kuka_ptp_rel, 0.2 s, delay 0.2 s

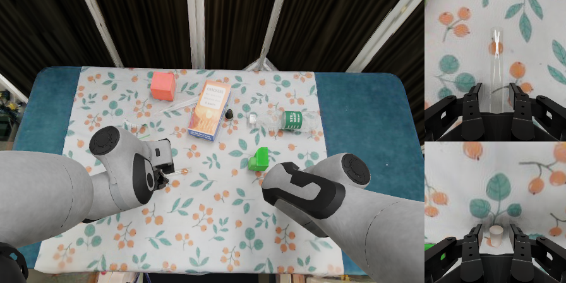R joints 11 11 -3 -153 38 159 9, 395 -195 26, -3 21 -98, -99 -14 0, 38. L joints 17 15 -25 -151 -27 168 48, 433 180 26, 6 -21 -98, -96 -29 1, 38. Camera 234 20 858, 36 2 -93, 9 -100 2

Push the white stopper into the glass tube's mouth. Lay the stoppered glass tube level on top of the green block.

R: GRIP(0.2)
L: GRIP(0.0)
